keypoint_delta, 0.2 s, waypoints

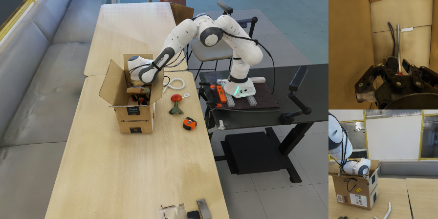R -150 1045 990, 11 97 -20, -98 14 11, 54. Camera 1104, 0 74 67, 100 0 0

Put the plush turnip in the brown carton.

R501500501495500502504499501
